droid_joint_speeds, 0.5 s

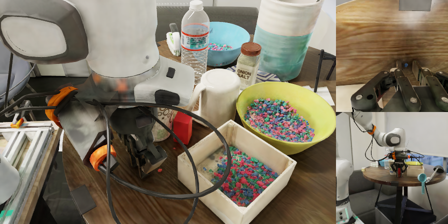R joints 5 -18 -20 -144 -8 128 -42, 415 -116 15, 0 0 -100, -56 83 0, 27. Camera 464 -421 407, 1 75 -66, 100 -4 -3

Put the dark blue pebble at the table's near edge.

[0.00, -0.03, 0.01, 0.02, 0.00, -0.05, 0.00, 1.00]
